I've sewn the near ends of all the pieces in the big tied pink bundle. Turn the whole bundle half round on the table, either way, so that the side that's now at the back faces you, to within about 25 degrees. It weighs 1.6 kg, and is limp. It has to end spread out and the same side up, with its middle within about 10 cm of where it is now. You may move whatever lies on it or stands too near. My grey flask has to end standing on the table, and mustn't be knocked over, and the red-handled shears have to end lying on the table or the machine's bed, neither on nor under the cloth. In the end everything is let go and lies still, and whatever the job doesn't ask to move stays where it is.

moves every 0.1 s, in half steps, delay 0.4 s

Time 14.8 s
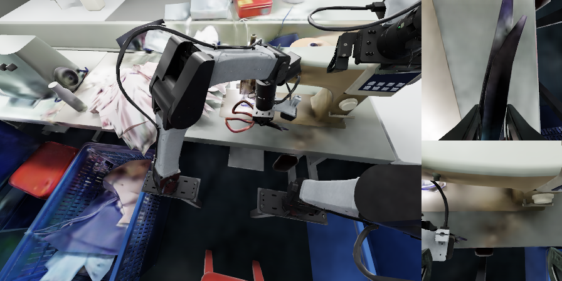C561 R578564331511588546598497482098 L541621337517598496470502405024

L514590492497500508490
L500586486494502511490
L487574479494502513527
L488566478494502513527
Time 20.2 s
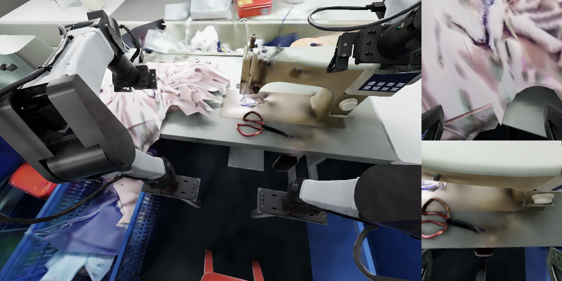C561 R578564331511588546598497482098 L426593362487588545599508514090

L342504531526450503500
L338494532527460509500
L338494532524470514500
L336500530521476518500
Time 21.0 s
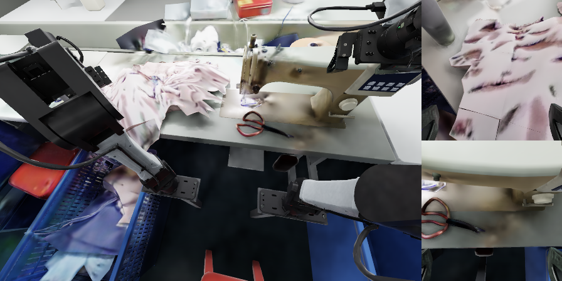C561 R578564331511588546598497482098 L372595368454572551575502566098

L374506522516486515500
L405504520512488512500
L426502517510492510500
L455500514507494505500
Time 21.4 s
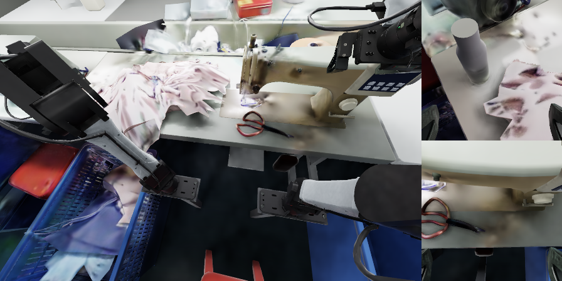C561 R578564331511588546598497482098 L345596370439560552566502575098

L471500513505498505500
L479498513
L483500513
L484504511
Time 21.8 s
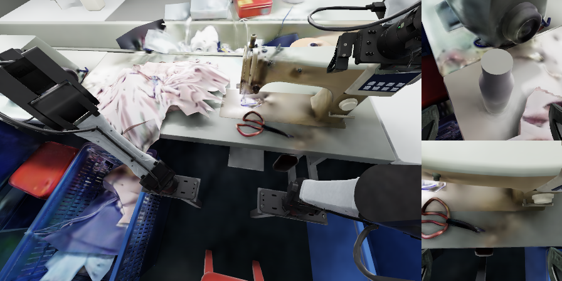C561 R578564331511588546598497482098 L331597372432553551561501579098

L484504511
L488504508
L493502505
L495498503
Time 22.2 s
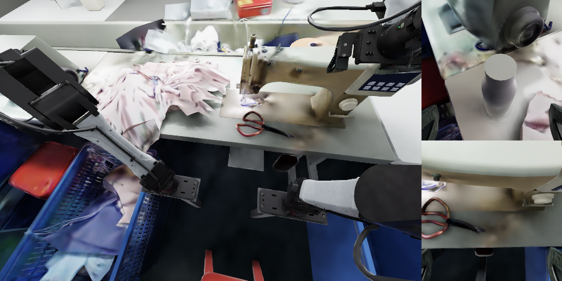C561 R578564331511588546598497482098 L330597372432552551560501580098

L498496502
hold
hold
hold
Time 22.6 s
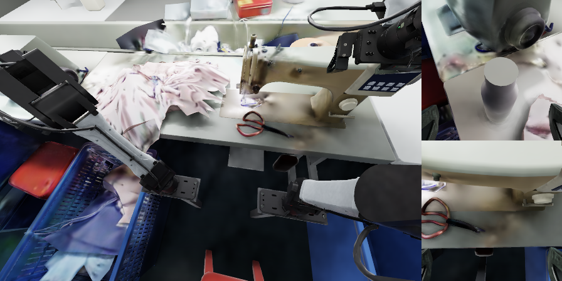C561 R578564331511588546598497482098 L328598373431551552560501580098

L490528512
L480554523
L481568525
L483578527497502495500
L480566531
L484546532
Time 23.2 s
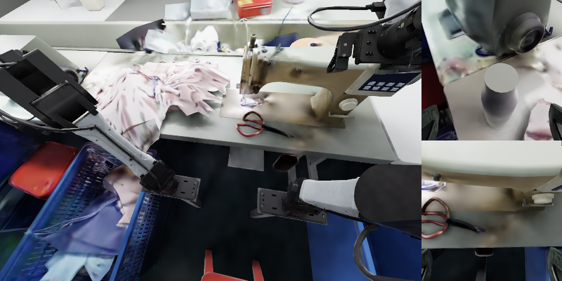C561 R578564331511588546598497482098 L327598374430549552560501580098

L482536531
L480524531
L483516529
L495512519498502498495
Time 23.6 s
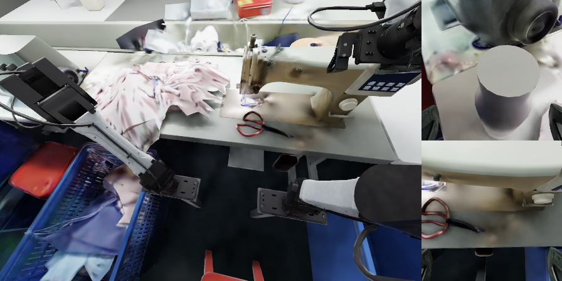C561 R578564331511588546598497482098 L322611378431550552560501580098

L504510513498502498495
L508506510498502498490
L510504510498502498490
L510504510498502498490
